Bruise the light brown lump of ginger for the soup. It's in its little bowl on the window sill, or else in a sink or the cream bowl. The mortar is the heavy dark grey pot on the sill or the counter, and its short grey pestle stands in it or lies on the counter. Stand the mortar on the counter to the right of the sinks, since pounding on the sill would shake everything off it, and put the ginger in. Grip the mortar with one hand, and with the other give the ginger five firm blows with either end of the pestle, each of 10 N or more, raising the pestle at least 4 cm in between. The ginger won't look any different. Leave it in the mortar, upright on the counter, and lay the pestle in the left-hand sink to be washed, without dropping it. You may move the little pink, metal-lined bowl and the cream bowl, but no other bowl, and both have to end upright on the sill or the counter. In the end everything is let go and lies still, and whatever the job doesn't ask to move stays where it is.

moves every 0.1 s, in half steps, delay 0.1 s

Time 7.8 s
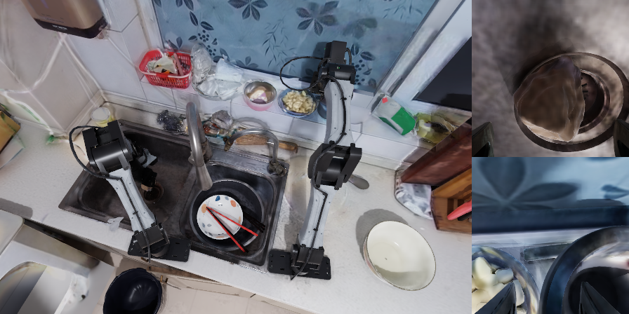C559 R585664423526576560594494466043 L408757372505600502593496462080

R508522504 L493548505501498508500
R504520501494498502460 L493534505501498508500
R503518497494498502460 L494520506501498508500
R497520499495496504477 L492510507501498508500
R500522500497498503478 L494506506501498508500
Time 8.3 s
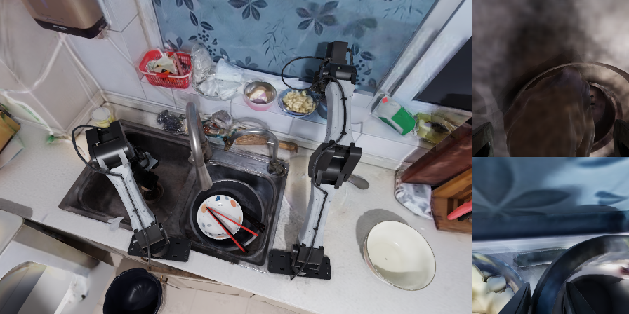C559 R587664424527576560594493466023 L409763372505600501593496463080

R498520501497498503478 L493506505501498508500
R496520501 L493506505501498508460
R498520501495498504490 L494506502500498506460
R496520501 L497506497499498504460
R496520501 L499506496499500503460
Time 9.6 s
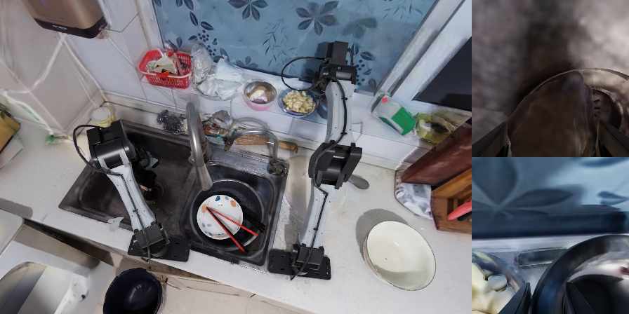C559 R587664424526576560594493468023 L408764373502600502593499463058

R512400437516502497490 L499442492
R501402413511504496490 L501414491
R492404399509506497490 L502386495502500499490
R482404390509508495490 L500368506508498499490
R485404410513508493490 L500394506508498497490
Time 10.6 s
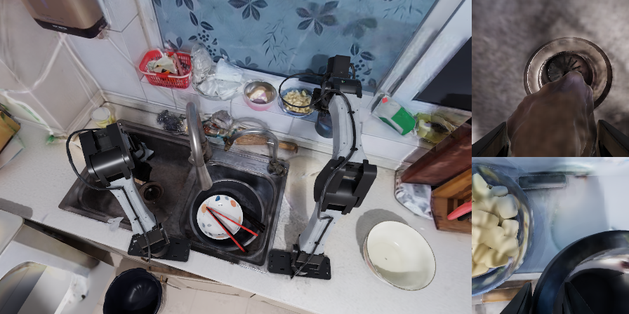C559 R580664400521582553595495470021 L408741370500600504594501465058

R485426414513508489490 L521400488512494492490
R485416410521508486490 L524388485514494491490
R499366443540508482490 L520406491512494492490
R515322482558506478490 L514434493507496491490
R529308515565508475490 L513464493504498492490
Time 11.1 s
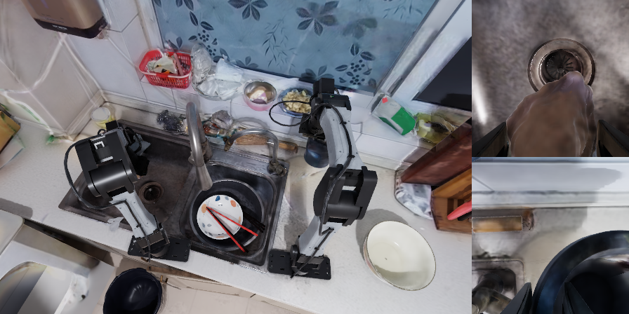C559 R572679381514594532596495472021 L410726369501600509594502467058

R535322526563508474490 L508470499504498492490
R534338524556508474490 L506470504507498495490
R533340522555508474490 L504470505509498495490
R533344520555508474490 L501470508509500497490
R532350518551508476490 L497472510508500499490
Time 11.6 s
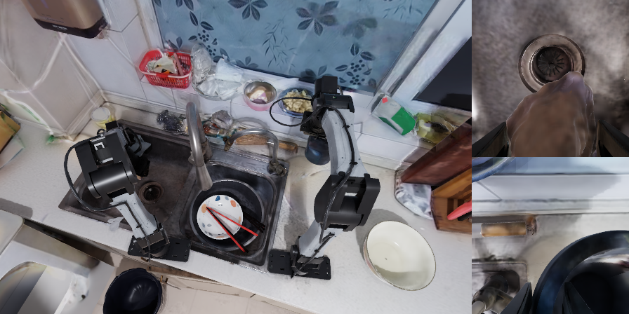C559 R572673382516591539596496471021 L412725368504600508595499468058

R527374512543508478490 L496476508506500500490
R514424485529506481490 L504458501508498499490
R501480460514504486490 L510438492508496497490
R487528439501502491490 L514416486509496497490
R488546449494502496490 L511434490508496497490
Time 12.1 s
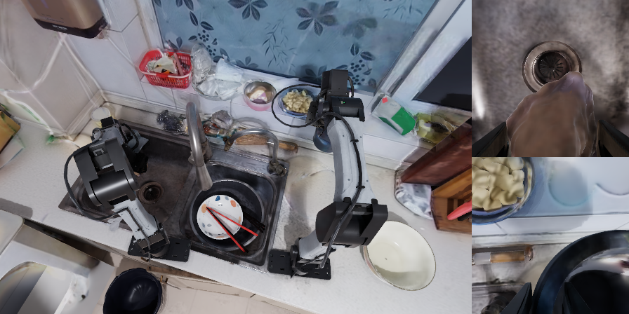C559 R573657379524579556595494469021 L413717368504599514595500469058

R492556454494504496490 L514438486507496495490
R494554460501506496490 L519440483506496494490
R492558452504506494490 L521428482508494493490
R496542465504508494490 L515440488509496495490
R499542468506508494490 L516436490509496495490
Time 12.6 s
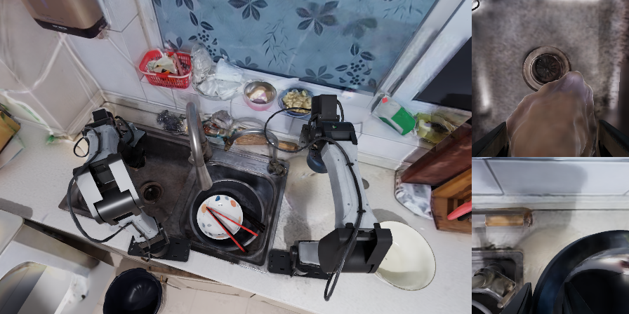C559 R568667366522583552595493471021 L415702366506598521596501471058

R502546470506508492490 L521438486509496495490
R498562458506508492490 L524426485513494493490
R501554466500508494490 L520440491511496494490
R503560471500510494490 L521436493513496493490
R505566477501510491490 L523438492513496493490
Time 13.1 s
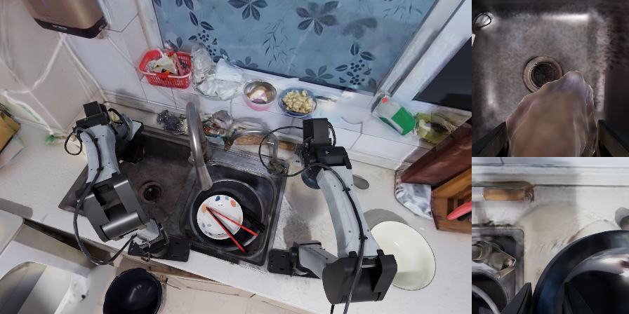C559 R564675356521582553596493471021 L419687364507595530596501474058

R503580471501508491490 L526428489516496492490
R507568476499508492490 L521440493515498495490
R513564489499510492490 L523436494517498494490
R516558503501510491490 L526438495516498492490
R516564509503508490490 L528428494520498491490
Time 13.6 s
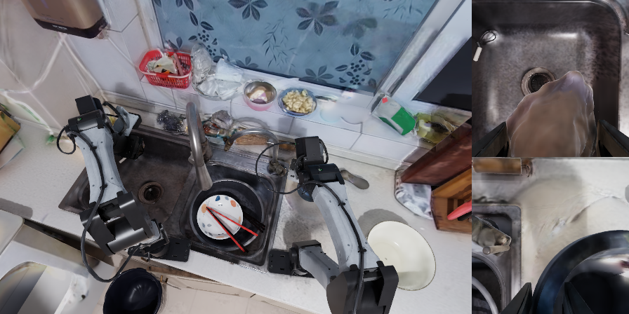C559 R562686349522583552595493471021 L423674361509591539597501475058

R514554510503508490490 L523440498517498494490
R515540507501508491490 L525438498519498493490
R515522507501508491490 L525438500518498491490
R518514509503508490490 L526434501519500493490
R518514509501508491490 L524438502519500493490
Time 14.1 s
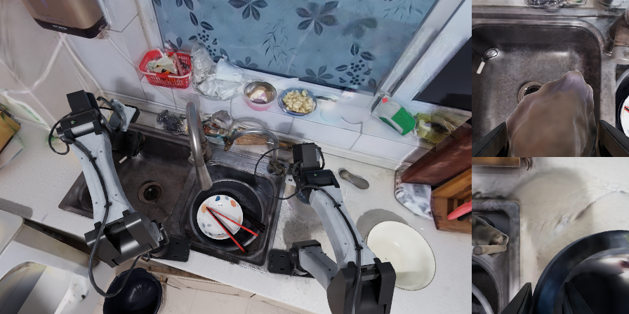C559 R562691350522582553595494470021 L428660359511586550597500477058

R518518504499508490490 L520448503517500494490
R517518500497506491490 L517462505513500493490
R513518500495504493490 L513468508511500496490
R508514497496502495490 L510472509509500497490
R504508499 L508476510510500499490
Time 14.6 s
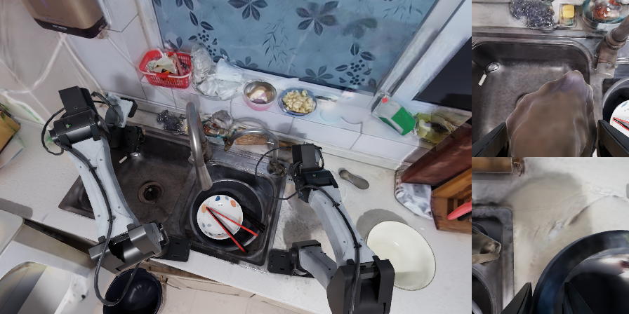C559 R564693351526581553594491468021 L431651357513581558598499479058

L508476512510502499490
L507478513510502499490
L507478514510502499490
L507478514510502499490
L505484515508502499490
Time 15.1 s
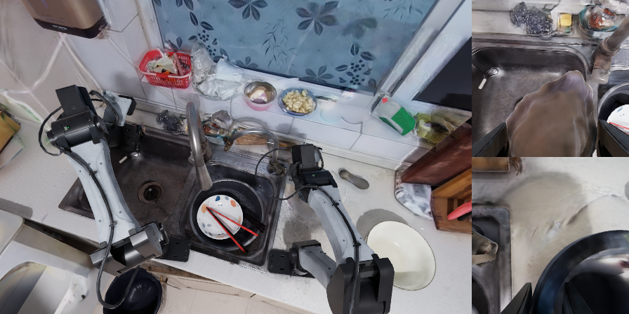C559 R564693351527581553594490468021 L432647357513579560598499480058

L503488516506504500490
L502492516504504501490
L502494516505504502490
L500496517505504502490
L500496517
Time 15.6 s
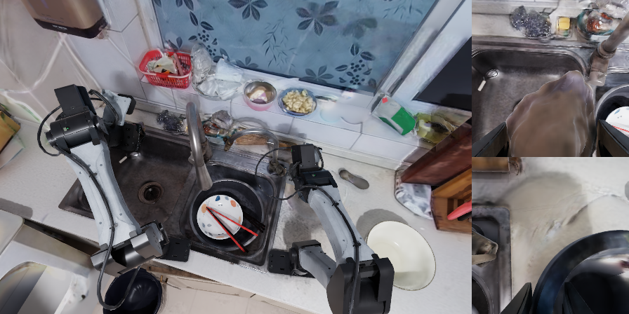C559 R564693351527581553594490468021 L433646356514578561598498480057

L498496518
L495496517
L495498515
L495500510
L498500505
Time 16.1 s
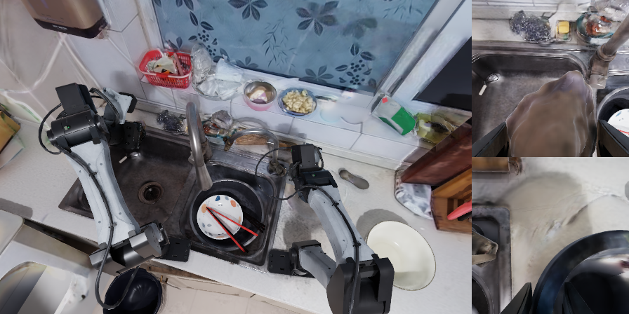C559 R564693351527581553594490468021 L433645358514577563598499479057

hold
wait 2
R500510500
R500520500
R500528500
R500532500
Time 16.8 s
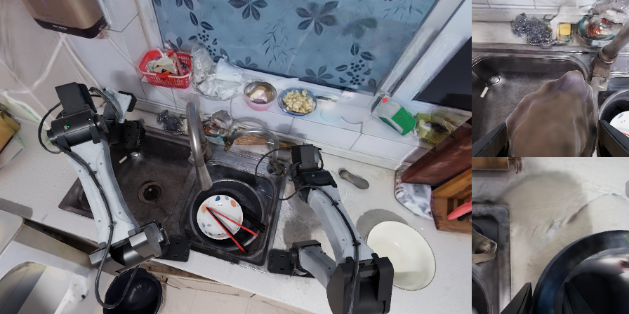C559 R564695350527581552594490468021 L433645359514576563598500479057

R499530503
R498526507
R500524511 L523486488503504497490
R500522511 L547470477508508497490
R500514511 L546470475508508497490
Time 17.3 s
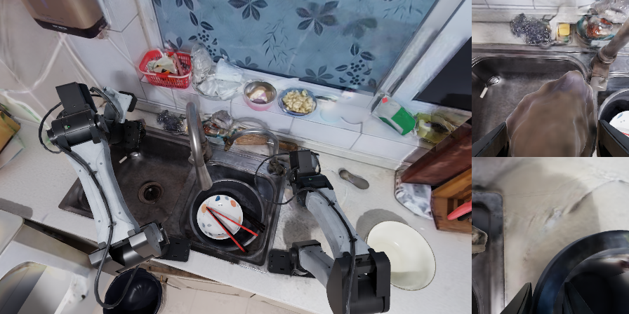C559 R564701349527582551594489468021 L434645359515576563597500477057

R499508509 L555456464511508496490
R497508503 L555450457511506496490
R498508501 L567446455513508495490
R498508501 L550458461509504495490
R500508500498500501521 L546462461507500495490
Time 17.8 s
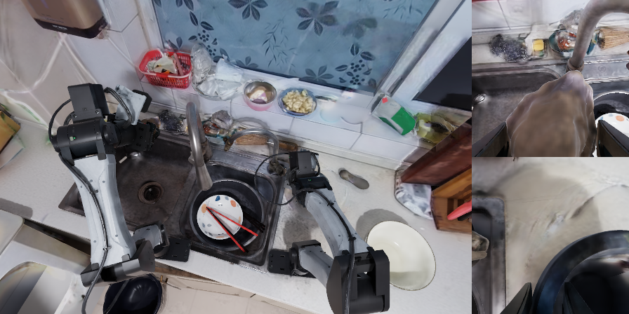C559 R564701351527581553594490468021 L447637354524570567594500466057

R499508498498500501521 L544462461508498497490
R497510497497500503519 L554456460509502497490
R483532476485496512500 L533462467510496499490
R480546467477494514500 L528460471510492499490
R479546465477494514500 L535464473510492499490
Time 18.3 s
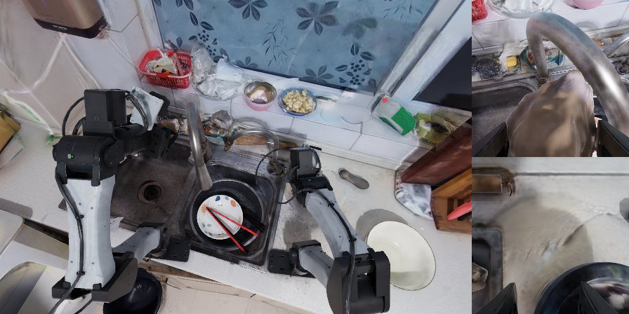C559 R567696355533573560593488465041 L460629347533565568590499456057

R481546464477494512500 L550458472512496498490
R484542467478496510500 L523464486512486498490
R490536472482498509500 L516468497512480498490
R494528477487500505500 L522472503512480498490
R497516486492500503500 L550474497512490498490
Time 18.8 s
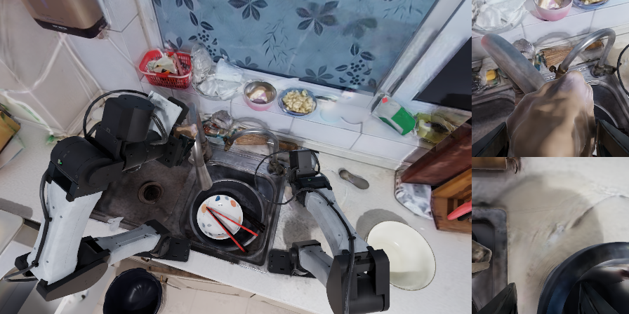C559 R564701352527579554594490468041 L474624339543561567584500446057

R499502496 L531480508510484499490
R503478501 L529488517508484499490
R501458502 L536492517510486499490
R501440502 L557492512510496499490
R500440506 L546488511511496494490
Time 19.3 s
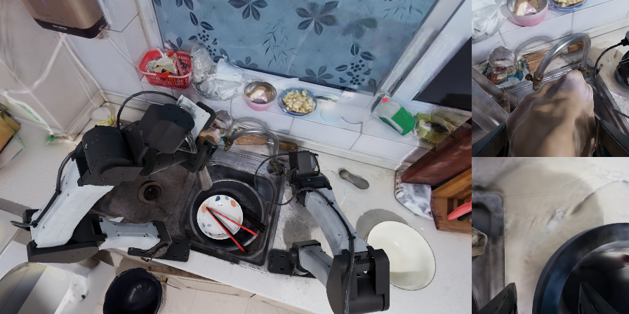C559 R564701350527582551594489468041 L488624336546562564580502440057

R503426509506498498500 L547498519509496495490
R508416506504496499500 L554506521507500495490
R511400507504494499500 L571518520506506498490
R511416507503494497500 L562514519506506498490
R522442503499484496520 L567518517504508499490
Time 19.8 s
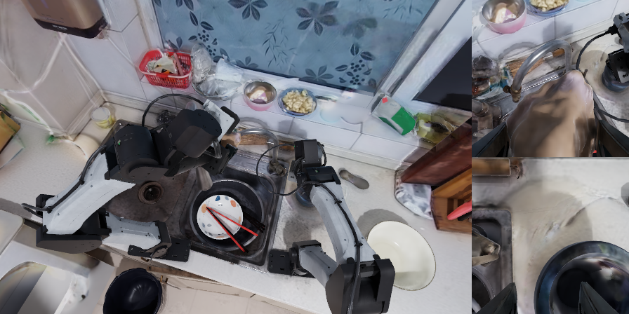C559 R565688351525581552594491468041 L499628336549562561577502436057

R534466501492474494520 L569520516502510499490
R546468503490468495511 L578528517502514499490
R527466512496468495500 L563526516503512501490
R522472515496462495500 L563528516501510502490
R525482517496460495500 L565526517502510499490
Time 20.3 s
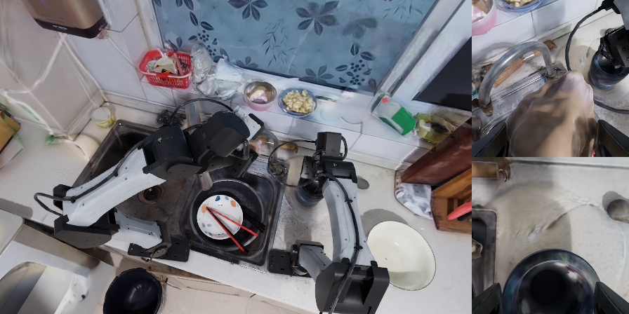C559 R573683350521585549596490476061 L512635338552566554571502429057

R536484517494458496500 L575534520501510502490
R529482517498464494500 L562530519501508502490
R524480519501460496500 L562532519501508502490
R528480520501458496500 L564532518501508502490
R537482521499456496500 L572540517499508504490
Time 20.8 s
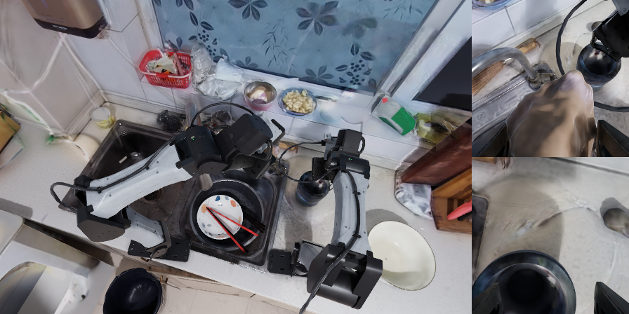C559 R580684351513588546599490492061 L524643339555569547565500424057

R530482519500464494500 L559534517499506504490
R526484519500460494500 L560534515499504504490
R529486515500460494500 L560528515501504502490
R538486518499458496500 L571530515499504503490
R533488516499464496500 L559520517
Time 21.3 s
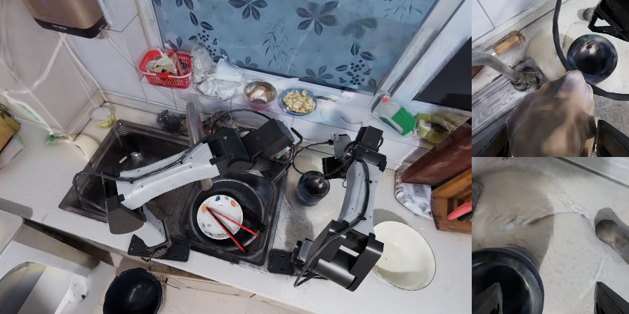C559 R587685352504590543599491510061 L536654340552575541562500421057

R529490515499462496500 L559524517501502502490
R530492513499460496500 L560526515501502504490
R539494514497458497500 L571532515499502504490
R532494512499466496500 L558526514
R529498511499464496500 L554534515498498507490
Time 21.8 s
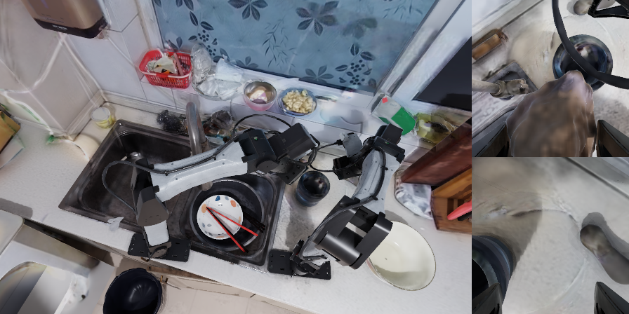C559 R596686354497592538596492526061 L548663342549580535559500419057

R529500509497462497500 L554534515498498507490
R542502511497460497500 L565538515496498508490
R533500510497466497500 L544540512497496510490
R530504506497464499500 L541548509495496515490
R530504506496462499500 L544548510495496515490
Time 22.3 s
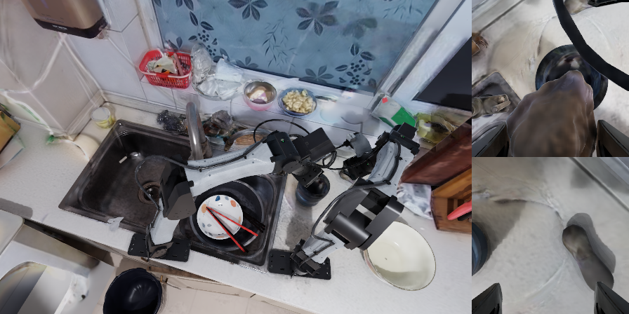C559 R604689355492594534590492543061 L560672343546583531557499418057

R541508509496460499500 L555552512495496515490
R530508506496468499500 L535548509495496515490
R537514504494462500500 L527554505493496517490
R542516504492456501500 L523548505495496517490
R542514504494462500500 L522532507498496511490
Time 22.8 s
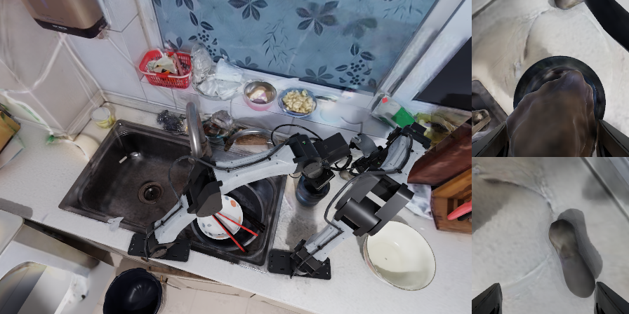C559 R612692357487595527581495558061 L571681344541587527557498418057

R537518497492464501500 L505526502498496511490
R525514493490464501500 L488518502500496513490
R528510496489466500500 L484508503501496510490
R528512494491470499500 L489504506503496508490
R517512488490476501500 L489508506503496508490
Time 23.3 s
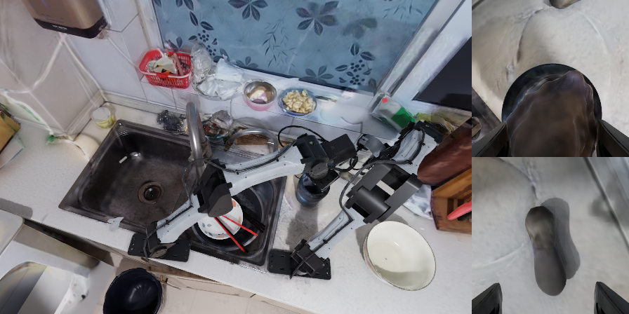C559 R621695359483596521569496572061 L574683344539589525557498418057

R512508487492480501500 L492510507502496506490
R513506489492482501500 L492512507502496506490
R513506489492482501500 L494510506504496505490
R514508491492482501500 L494508506504496505490
R513510489491482503500 L497506503
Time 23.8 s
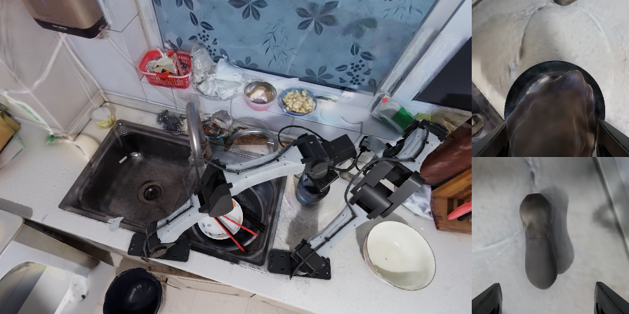C559 R624697359482597517562498578061 L573684345537589526558500418057

R509508488492486503500 L499502503
R502504489492490503500
R498502488494492502500 L500496500
R496500489495494504500
R497500491497494503500 L502496499
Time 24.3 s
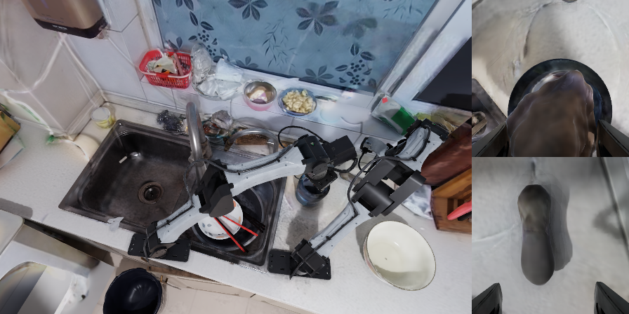C559 R626698359481597515559499581061 L573685345535590527559501419057

R497500492497494503500
R499502492496494501500
R501502496
R499502496
hold
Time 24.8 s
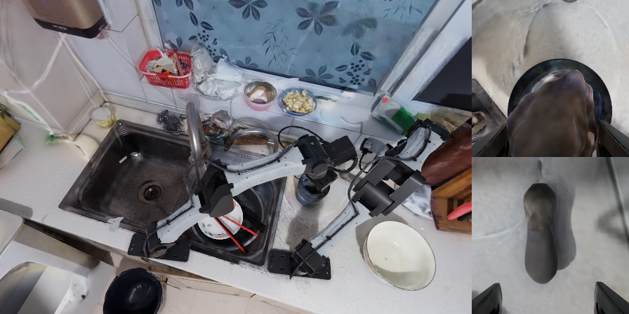C559 R625698358480597513557501582061 L573685345535589527559501419057

hold
hold
hold
hold
hold
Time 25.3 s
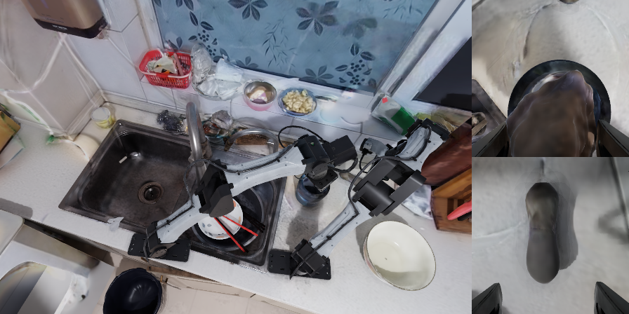C559 R625698358480597512556502583061 L573684345536589527559501419057

hold
R504524494503502503500 L501520496494500506490
R508548487505500507500 L499540492489502512490
R510576481508500510500 L499556490488502515490
R512588485510500509500 L491570486485502518490
R510570499511498507500 L490554489488502515490
R506558511511498502500 L492546490491502510490
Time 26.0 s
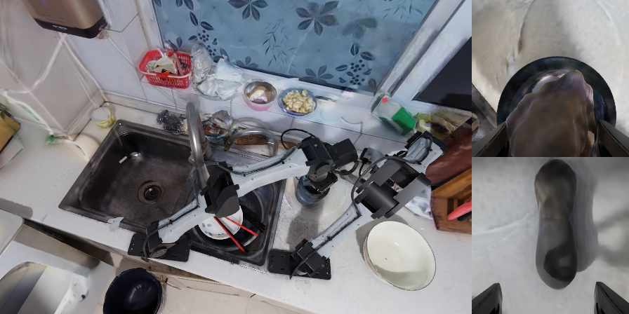C559 R627708353475596511558505582061 L574690345531592524558501419057

R503548516513496500500 L494542494493500509490
R496548514511498500500 L494546496493500509490
R496548514509498501500 L497548497492500507490
R496546514507500502500 L497554497492502507490
R496546514507500502500 L497558497491502510490
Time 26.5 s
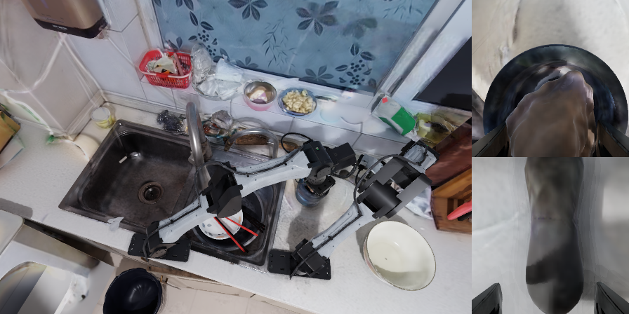C559 R627717353475596514557503582061 L573695344528594522558502419057

R495534510505500502500 L497546497492500507490
R495522510505500502500 L495534498494500506490
R494512508505500502500 L495528498493500505514
R492510507505500502500 L493528498493500505508
R490508508 L494528496493502505507
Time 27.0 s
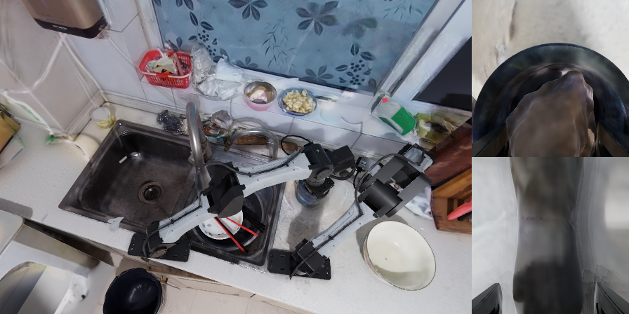C559 R628721354475596514557502582061 L574698344528594522558501419062

R489508506 L483534493491502512500
R491506505 L481532494491502512500
R495502504 L481532494493502511500
L482530491493502511500
R501498502502500499460 L483528489493502511500
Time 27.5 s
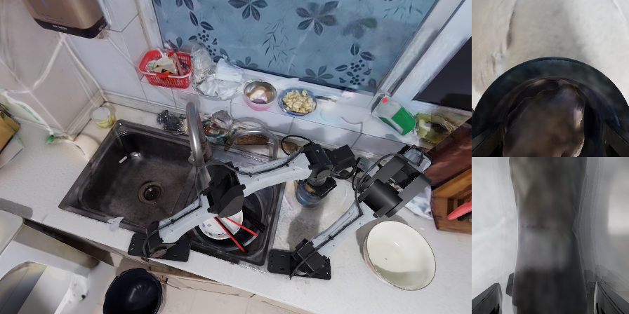C559 R627722354474595516557502582061 L575698345530593521559500419064

R500498500500500500460 L482526491494502513500
R500498500500500500460 L482526491494502513500
R499498498500500500461 L482526491494502513500
R499498498500500500461 L482524491494502513500
R499498498500500500461 L484524491496502512500
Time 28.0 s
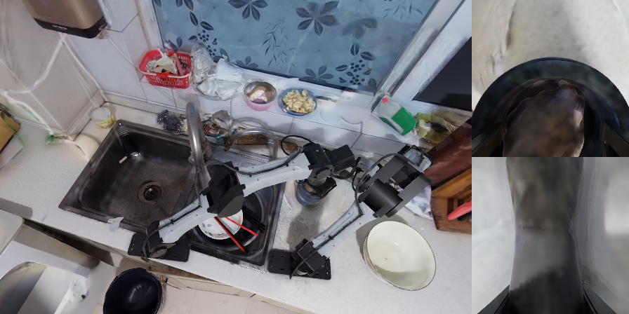C559 R627722354474595516557501582040 L575698344530593521559500419064

L481496490498502507500
L477468489501502504500
L473440490502500499500
L467410490502500493500
L469402492503500490500
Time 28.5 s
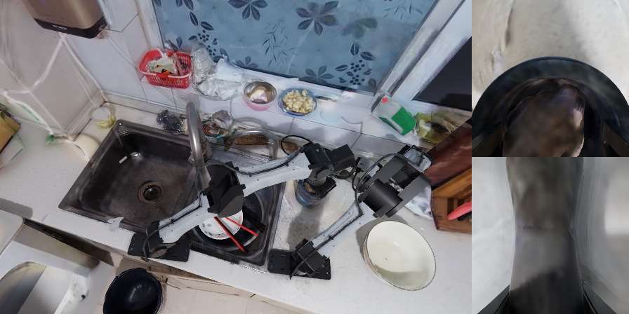C559 R627722354474595516557501582040 L574698344529594520558499419064

R496468499502506506490 L465370502496496476500
R491436499501512510490 L466338512490492459500
R489438500501510510490 L479344514495492457500
R495442504505510507490 L495360521503490461500
R486410503508518510490 L506356528502488451500
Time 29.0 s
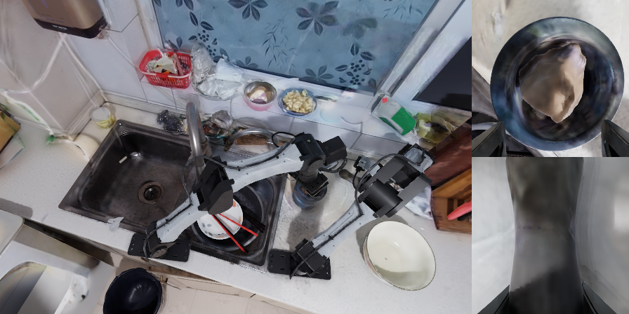C559 R625720354471594515558505581040 L565691341527596509559491419064

R475370500510528518490 L499346528493486443500
R480376503511524513490 L504350524498488446500
R486398509512518509490 L518348532509486446500
R460408499510524516490 L518338534507486440500
R432404492509532526490 L508334535498484435500
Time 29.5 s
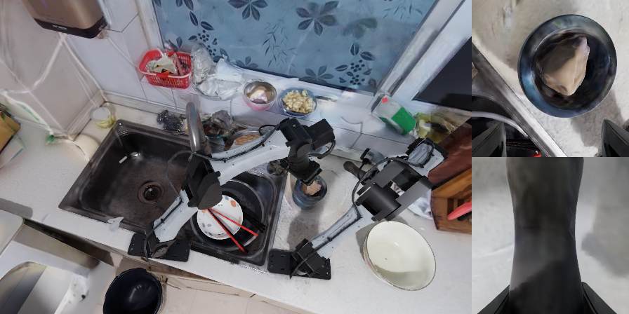C559 R623707353468592521565506575040 L559683343535594501562478425064

R439414494508530523490 L511344530500486441500
R457428498508522516490 L516354535509488446500
R449428499509526520490 L518346538507488442500
R425422492510534528490 L509338543500486434500
R433428492509530525490 L513342538505488437500
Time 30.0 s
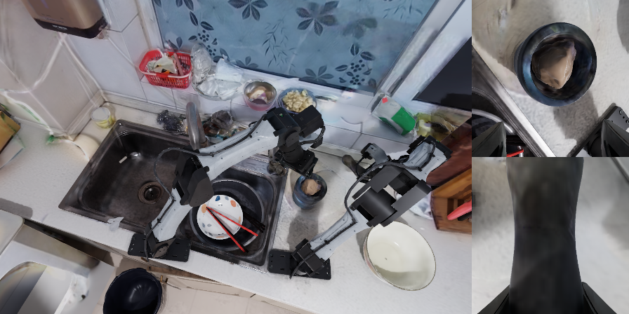C559 R614698351462588528574512566040 L557676345545589492563462433064

R456434501510520516490 L511350538512488445500
R458436508512522515490 L515352537514490444500
R444438505510526522490 L513354538509490442500
R450442503509522518490 L514362535513490447500
R448430503512524517490 L507354544512488445500
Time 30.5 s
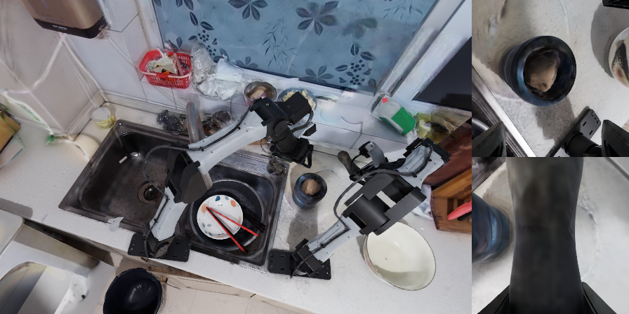C559 R605690349457584534581519555040 L555669349557581486562447442064

R437426507513524519490 L505350551514486442500
R445442507510520518490 L508360540515490446500
R438436511511520519490 L504358547514488444500
R434434512512524521490 L505354549514488442500
R446446510511520519490 L508360540517492447500
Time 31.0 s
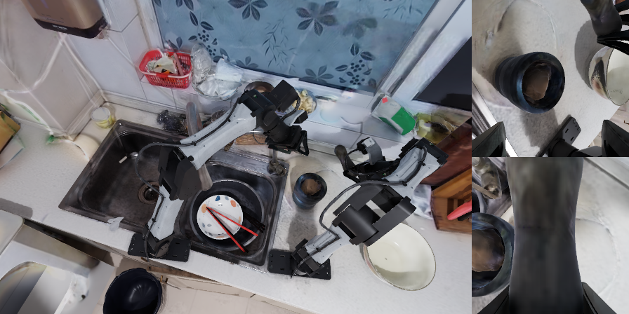C559 R596682348456580542586523546040 L553665355567573484559435452064

R439438513513520519490 L504358547517490445500
R434434517513522519490 L503356552516490443500
R447446517512518517490 L505362543518490449500
R443440520514518516490 L500360549519490447500
R442438522514522516490 L503362544520490448500
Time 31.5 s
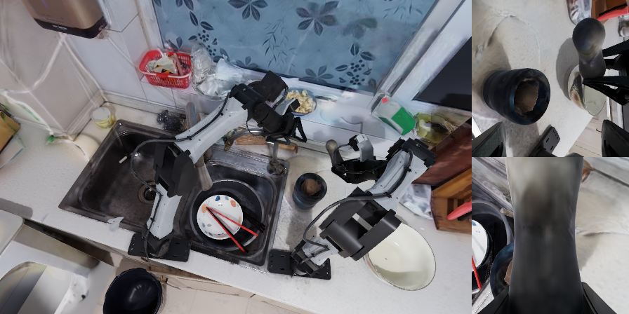C559 R585675347454575547588530537040 L552661363577562483553424462064

R426436526513522519490 L500364547521490450500
R420428526515522518490 L496368550522488454500
R425424528517524519490 L496376542526490459500
R436432529517524519490 L498386530528492465500
R447438529517524517490 L499394522530492470500
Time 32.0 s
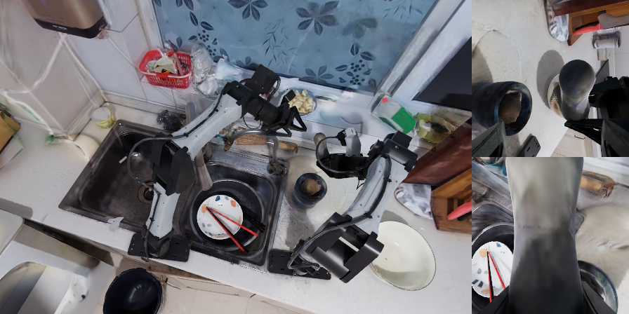C559 R570667348454571553589537528040 L552656368584551482544416469064

R457444530516520516490 L498396518532492472500
R473450531517516511490 L498396518533494474500
R481452530515512507490 L498398518533494474500
R485456529517510505490 L497400516532494476500
R484456527518508502490 L500406513530494477500
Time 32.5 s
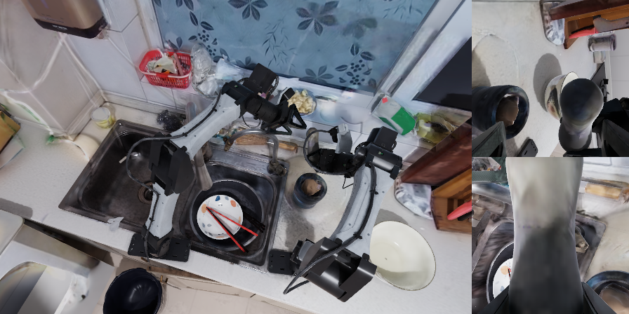C559 R561663349453568557588545519040 L552654369586549484542415468064

R487456524519508500490 L505422507525496481500
R490456525518508498490 L507448508518498485500
R494458525518508498490 L510478509510500492500
R494460525518508496490 L509502507
R499462526520506495490 L508510506
